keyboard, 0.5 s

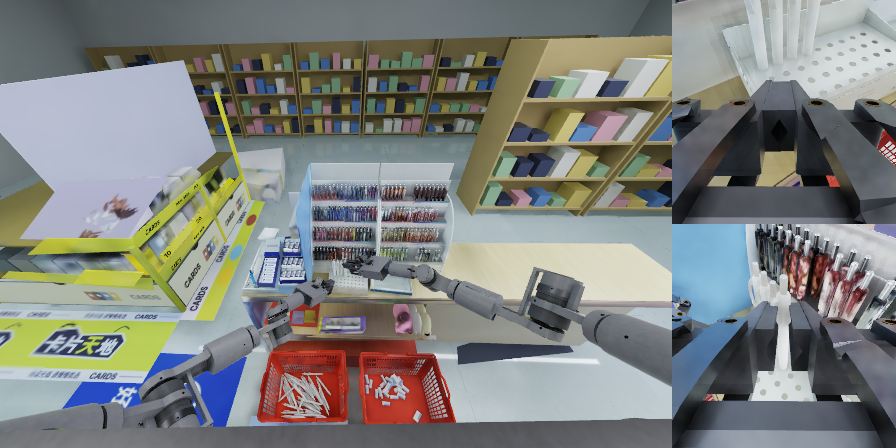R 35 758 659, -69 48 55, 62 0 78, 8. L -40 836 618, 47 54 69, 82 1 -57, 0. Base. Camera 886, -1 63 78, 100 2 0

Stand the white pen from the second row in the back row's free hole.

R> d1 f8 w2 x7
